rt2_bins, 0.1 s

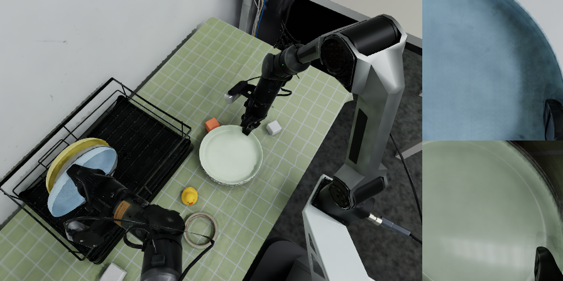R 276 -388 51, 3 33 -94, -7 -94 -33, 23. L 475 -8 267, 99 -1 -16, 16 -5 99, 3. Camera 179 -13 773, 21 -35 -91, -84 -55 2

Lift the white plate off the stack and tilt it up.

0 128 128 128 128 128 128 196 130 128 122 128 130 127 255
